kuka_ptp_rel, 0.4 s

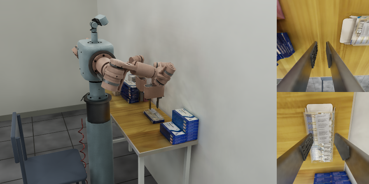R joints -22 104 20 -54 59 90 -24, 417 12 79, 4 12 -99, 100 -6 3, 50. L joints -123 -95 146 -105 -29 124 -67, 389 185 84, 1 0 -100, -6 -100 0, 19. Camera -383 -1654 871, 35 87 -34, 93 -38 0

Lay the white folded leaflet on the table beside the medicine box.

R: PTP_REL {A1 0.27, A2 1.82, A3 0.32, A4 2.84, A5 -0.36, A6 -0.49, A7 -1.65}
L: PTP_REL {A1 0.06, A2 -0.08, A3 -0.10, A4 0.00, A5 0.13, A6 0.09, A7 0.12}
L: GRIP(20.4)
